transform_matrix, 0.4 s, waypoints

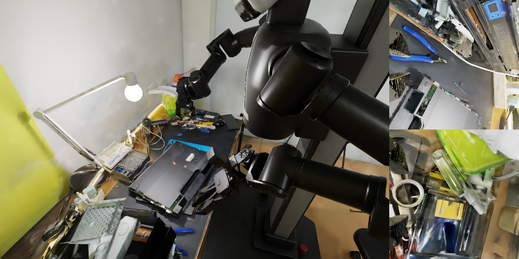R 427 -301 34, 5 -32 -94, -98 -18 1, 60. L 190 303 100, 63 35 -69, 36 -92 -14, 22. Camera 85 662 717, 23 -76 -61, -96 -29 0
right matrix: 0.171 -0.984 0.052 0.427 -0.929 -0.179 -0.325 -0.301 0.328 0.008 -0.944 0.034; gripper: 0.060
left matrix: 0.686 0.357 0.634 0.190 0.158 -0.924 0.349 0.303 0.710 -0.139 -0.690 0.100; gripper: 0.022

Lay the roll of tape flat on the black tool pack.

right matrix: 0.168 -0.984 0.056 0.429 -0.929 -0.177 -0.325 -0.305 0.330 0.003 -0.944 0.024
left matrix: 0.686 0.358 0.634 0.190 0.159 -0.924 0.349 0.303 0.710 -0.139 -0.690 0.100; gripper: 0.023
